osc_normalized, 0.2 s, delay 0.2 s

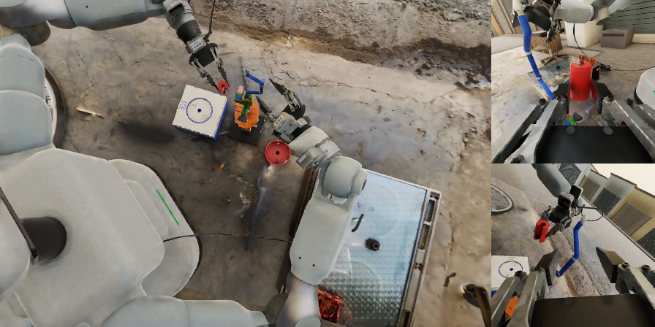R 509 65 576, -3 98 -20, 79 15 60, 56. L 433 158 512, -3 -98 -19, -99 6 -12, 28. Camera 319 -126 1253, 6 9 -99, 83 -56 0

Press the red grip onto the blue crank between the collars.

[0.000, 0.000, 0.000, 0.000, 0.000, 0.000, -0.13, 0.154, -0.138, -0.003, -0.089, 0.043, 0.093, 1.00]
